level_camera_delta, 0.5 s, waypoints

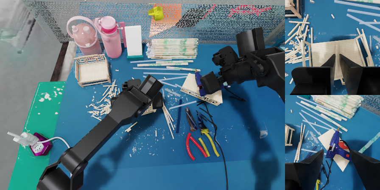R 264 556 290, -20 91 36, 88 1 47, 56. L -21 654 230, -2 91 42, 99 -3 11, 8. Camera 720, 0 93 37, 100 0 0

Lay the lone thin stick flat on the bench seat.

R500500500500500500501 L500449499505500497506
